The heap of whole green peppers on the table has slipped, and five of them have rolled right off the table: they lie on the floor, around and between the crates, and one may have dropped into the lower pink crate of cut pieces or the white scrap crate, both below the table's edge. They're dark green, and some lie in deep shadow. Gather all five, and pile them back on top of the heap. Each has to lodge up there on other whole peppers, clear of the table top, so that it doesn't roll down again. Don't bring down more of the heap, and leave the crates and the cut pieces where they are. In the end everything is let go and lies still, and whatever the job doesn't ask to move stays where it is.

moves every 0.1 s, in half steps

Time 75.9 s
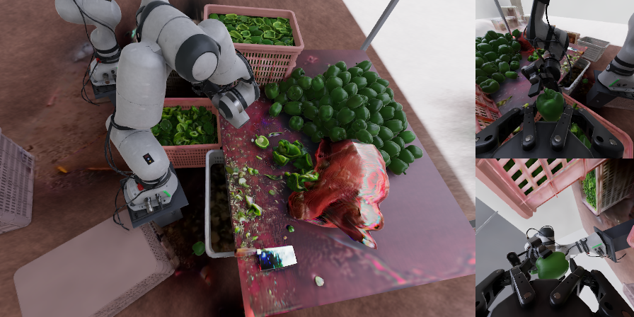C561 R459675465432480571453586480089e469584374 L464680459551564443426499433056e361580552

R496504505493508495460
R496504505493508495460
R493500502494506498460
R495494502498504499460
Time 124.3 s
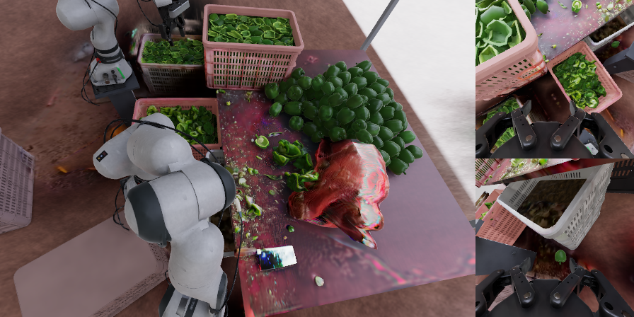C561 R476765268514576563562543434089e479612288 L439677507523597488453500412089e315590560

R481610493497498490500e481578437
R484610498497498490500e474578439
R487606501497500490500
R491596501497500490500
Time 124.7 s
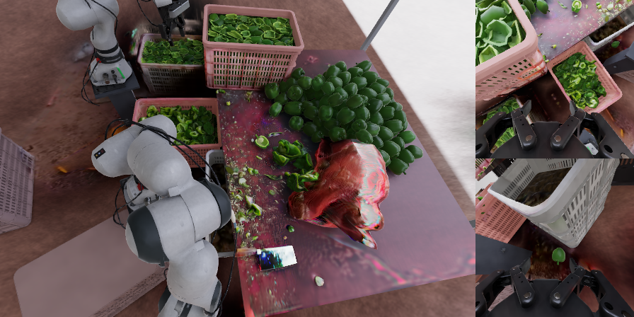C561 R473780270516575564563542435089e477623280 L439677507523597488453500412089e315590560

R495578496496500492500
R498566495496500494500e469546463
R502558494496500494500e466536466
R501548496496500494500
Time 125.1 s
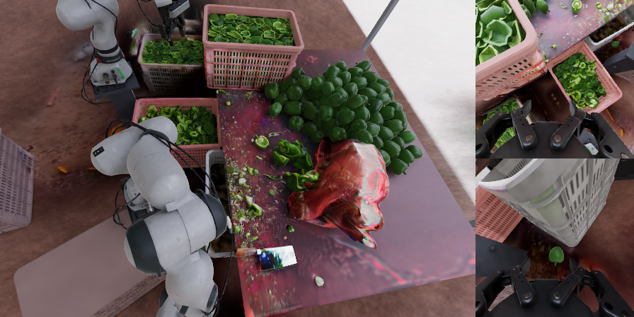C561 R473789272519574564563541434089e475630276 L439677507523597488453500412089e315590560

R498540495
R493534495
R496530494e466516477
R495528496e464514476
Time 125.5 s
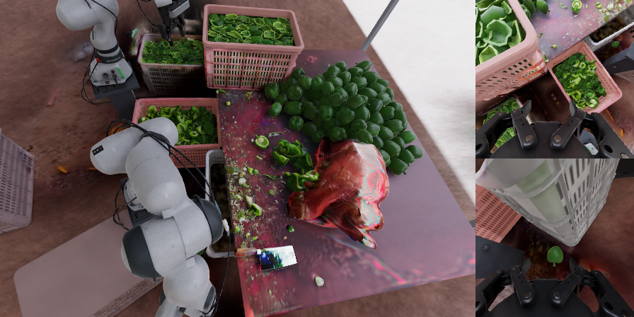C561 R472793272520574564563541434089e473633274 L439677507523597488453500412089e315590560

R495528496
R494526493499500497500
R495522492
R495518492
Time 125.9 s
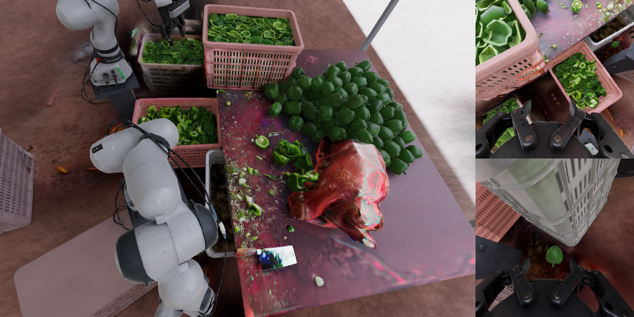C561 R472796273521573564563540434089e470635272 L439677507523597488453500412089e315590560

R496512492e477504487
R498508493e478500490
R498506493
R497506490
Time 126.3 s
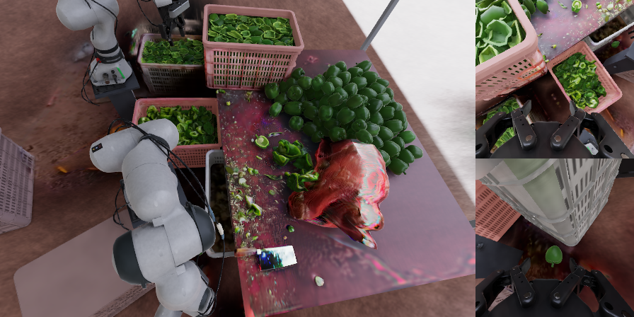C561 R472797273521573565564539434089e468636271 L439677507523597488453500412089e315590560

R496504492
R498502495
hold
hold
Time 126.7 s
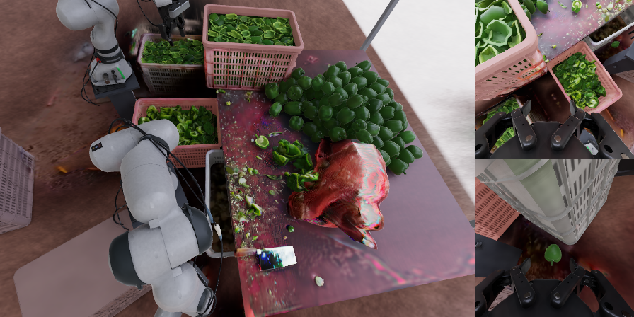C561 R472798272521574564564539434089e467636270 L439677507523597488453500412089e315590560

hold
hold
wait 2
R499524515498500499500
R498550529497500497500
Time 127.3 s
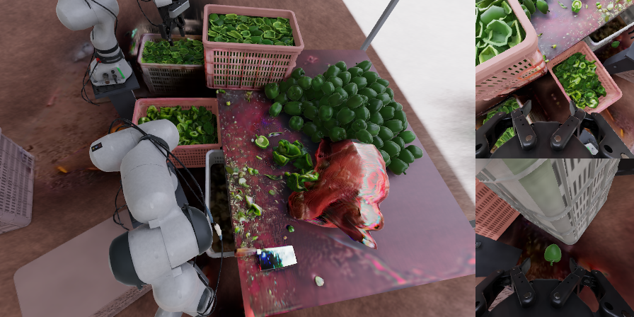C561 R472799272520574564564539434089e466637270 L439677507523597488453500412089e315590560

R497562537
R498578546496500492500e468560477
R502586548495500490500e458568474
R504584542496500488500
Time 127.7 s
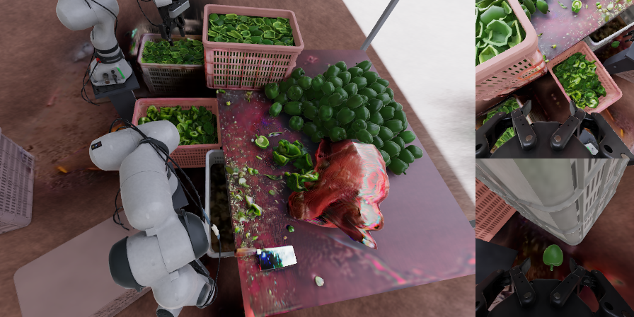C561 R472807278521575562564538433089e465642268 L439677507523597488453500412089e315590560

R500562528498498489500
R501554522497496490500
R502548518497496490500e459544485
R506546519496496492500e454542485
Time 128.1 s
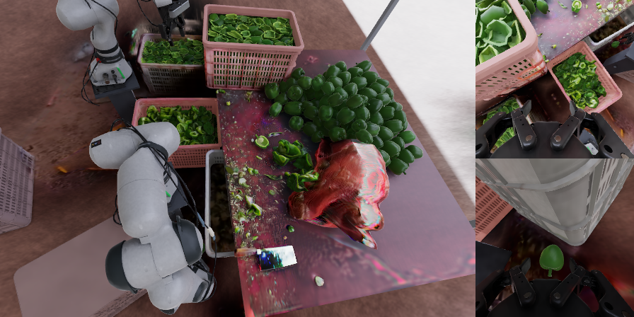C561 R473815283523575562565535433089e460649266 L439677507523597488453500412089e315590560

R505542521496498492500
R499538519
R496528516
R497526514e467528492
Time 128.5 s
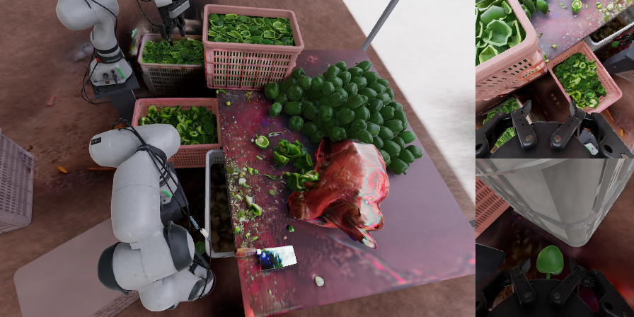C561 R474819285525576561566533432089e454653264 L439677507523597488453500412089e315590560

R499524515e462526492
R501524515501500496500
R497526518
R496526518
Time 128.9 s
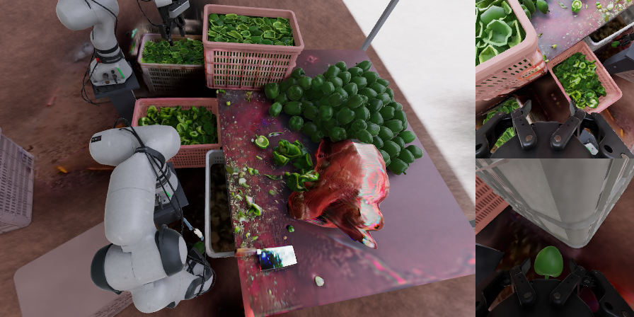C561 R474821286526575560566532432089e450655263 L439677507523597488453500412089e315590560

R494522515
R497518514e485518499
R496514511e487514500
R496510511
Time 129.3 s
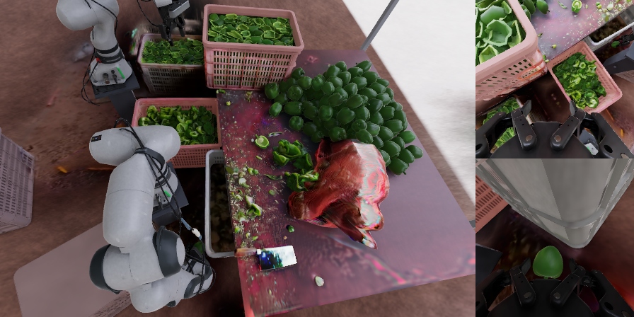C561 R475823286526575560567531432089e449657263 L439677507523597488453500412089e315590560

R494510511500500500460
R493510512500500500460
R493508512500498500460
R496506511501498498460
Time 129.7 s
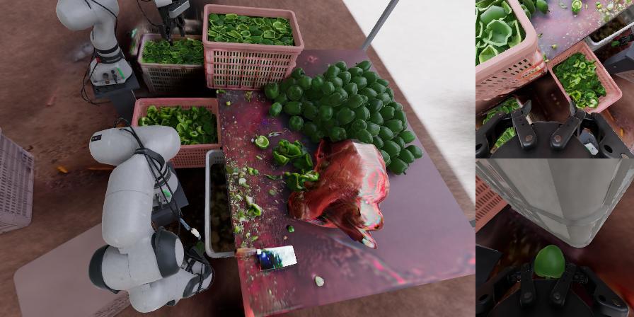C561 R474823287526575560566532432064e448657263 L439677507523597488453500412089e315590560

R498502506501498498460
R498502506501498498460
R498502506500498500460
R498502506500498500460
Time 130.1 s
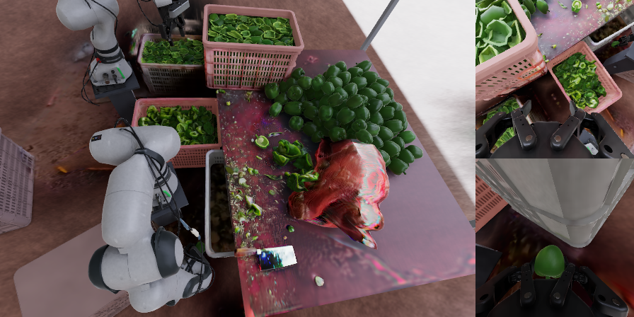C561 R474823287526575560566531432063e448657263 L439677507523597488453500412089e315590560

R498502506
R498502506
R498502506
R498502506
R498502506
R498502506
R498502506
R499502504
R499502504
R499502504
R499502504
R499502504
R492458486504498506490
R486416469507496509490
R476368461512494515490
R470326455512494519490
R477344464511496517490
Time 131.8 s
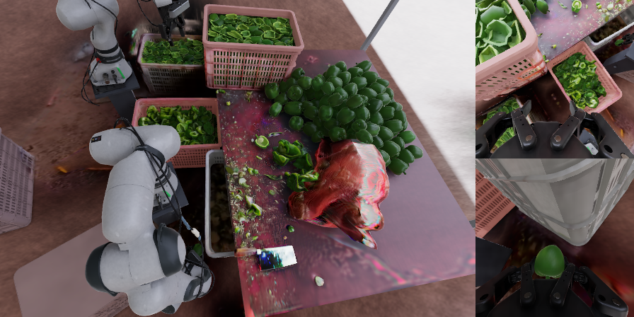C561 R471813282521575563568536435063e450648263 L439677507523597488453500412089e315590560

R477332481509498516490e519342524
R473324498510500519490e515336535
R474358507509500516490
R473344516507500515490
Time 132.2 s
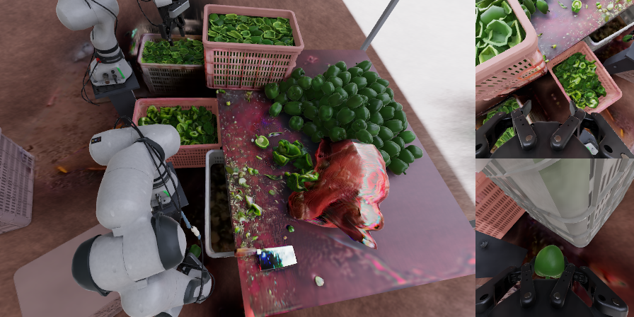C561 R469798280516574565567541438063e452633265 L439677507523597488453500412089e315590560

R473332520506500517490
R480358518505502515490
R483348523505502515490
R484338530503502514490
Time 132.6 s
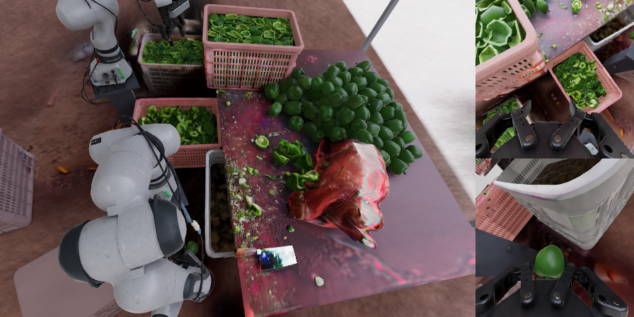C561 R466781283511574567565545439063e453617271 L439677507523597488453500412089e315590560

R488326543503500516490
R494356534501502513490
R500350540501502513490
R513348552501502513490
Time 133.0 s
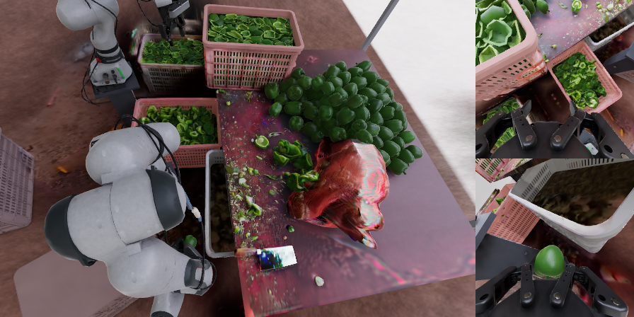C561 R465765288506573568564549441063e454602281 L439677507523597488453500412089e315590560

R522340566501500515490
R519370552500502511490
R535372560498502512490
R547374569498502512490
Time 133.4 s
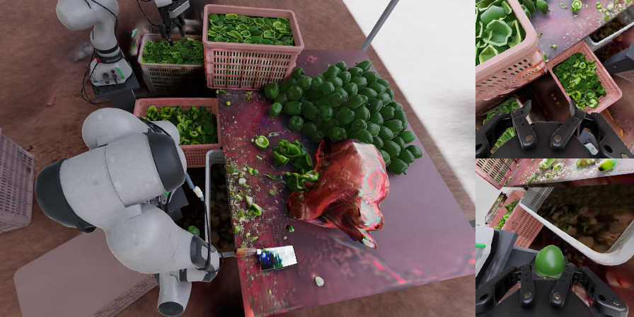C561 R469750295502573568563552442063e454590293 L439677507523597488453500412089e315590560

R564372581498500512490
R577370591497500514490
R585372598495500513490
R588378601494502511490
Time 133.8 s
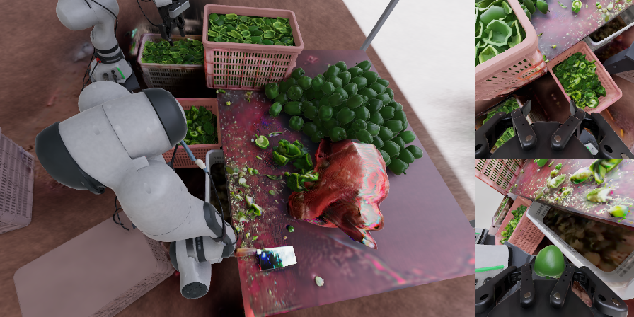C561 R478739305495574568562555444063e455581305 L439677507523597488453500412089e315590560

R580390594493504508490
R571402586493506506490
R561412576493506506490
R558418573496506505490
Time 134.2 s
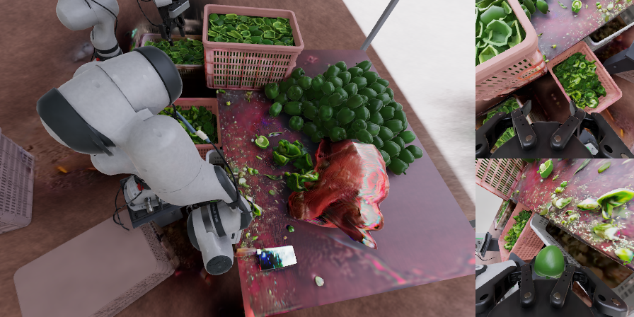C561 R491727319490576565561556444063e453574321 L439677507523597488453500412089e315590560

R561422572496506505490
R563422572497506503490
R565424573497506503490
R565426573497506503490
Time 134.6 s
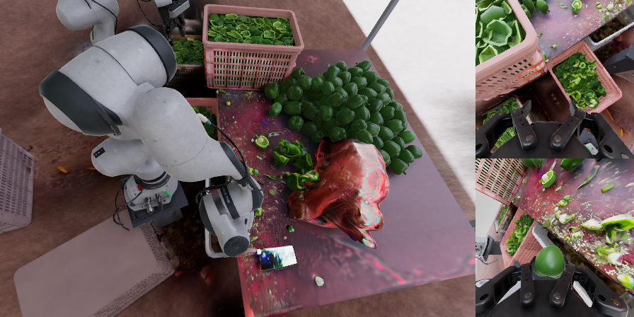C561 R500721328489577563561556443063e451572329 L439677507523597488453500412089e315590560

R567426574497506503490
R569428573499506504490
R573428574499506502490
R575428573499506502490
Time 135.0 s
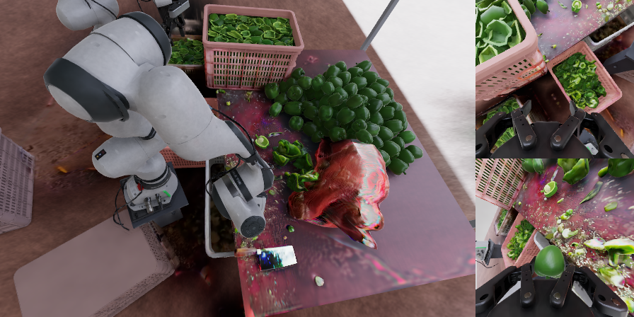C561 R509715338487578561560555443063e450571334 L439677507523597488453500412089e315590560

R575430575
R574432576499506502490
R572434576499504502490
R571434578
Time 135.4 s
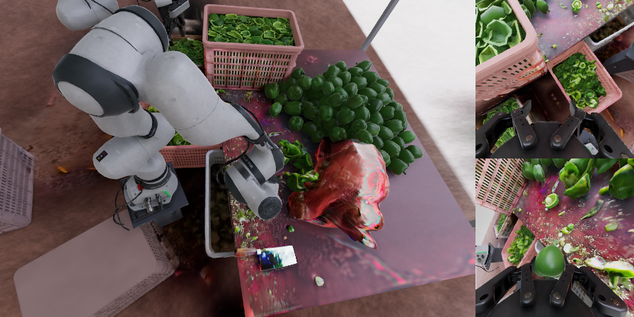C561 R518711346487579560561554442063e450571337 L439677507523597488453500412089e315590560

R573434578499506502490
R573436578499506502490
R573438580499506502490
R575440581
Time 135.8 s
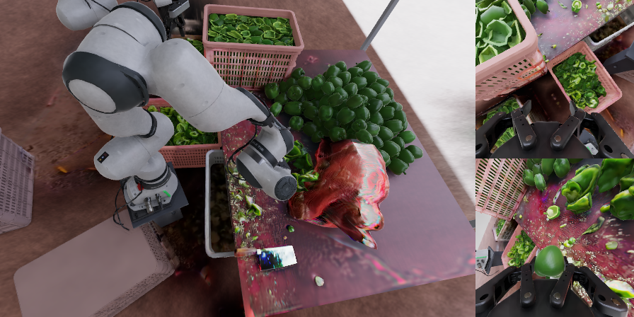C561 R528705357486580558561553441063e451571340 L439677507523597488453500412089e315590560

R575444581499506502490
R576448582500506500490
R578450582500506500490
R578454582500508500490
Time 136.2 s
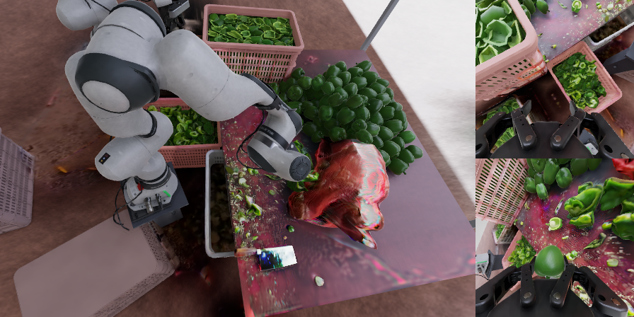C561 R538700368486581557562552441063e453571341 L439677507523597488453500412089e315590560

R578454582500508500490
R578456582500508500490
R579456580500506500490
R577458580498506499490
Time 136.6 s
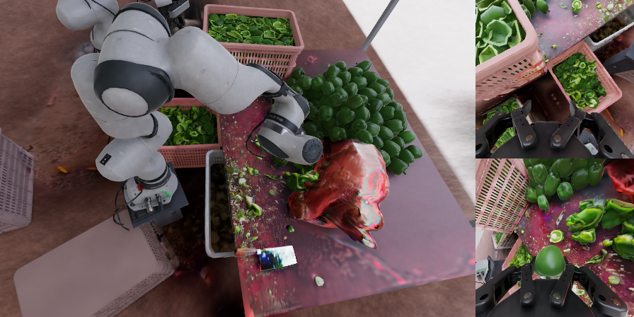C561 R548696379488582556562551440063e457573341 L439677507523597488453500412089e315590560

R577460580498506499490
R575460581498506499490
R574460583496506499490
R574460583496506499490e536514511
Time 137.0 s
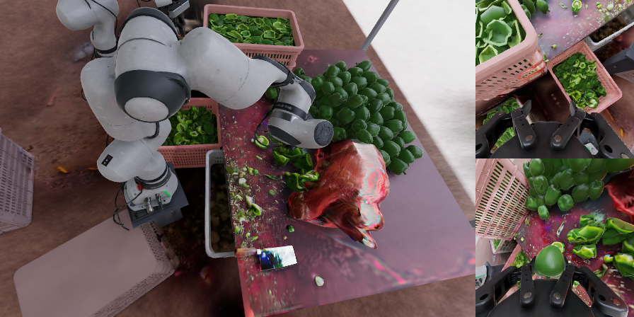C561 R557692390490583555563549439063e463575340 L439677507523597488453500412089e315590560

R574460583496506499490e538516514
R572460582496506499490
R572462582496508499490
R573462580497508497490
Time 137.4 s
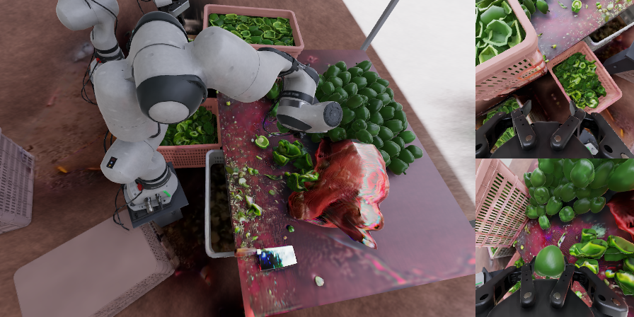C561 R565689400491584554563546438063e468577342 L439677507523597488453500412089e315590560

R573464580497508497490
R572464582497508497490
R572464582497508497490
R571466584497508497490
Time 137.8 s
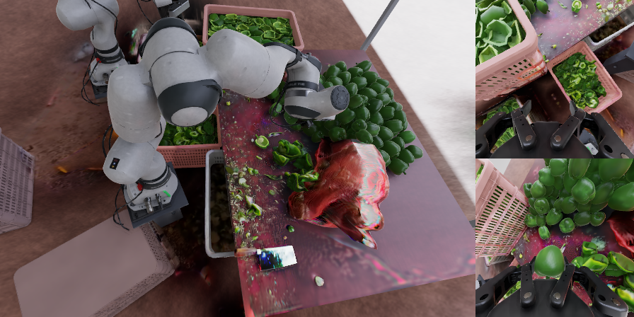C561 R575686413495585552564543436063e475581343 L439677507523597488453500412089e315590560

R571468586495510496490
R571470586496510494490
R570472588496510494490
R569474590496510494490
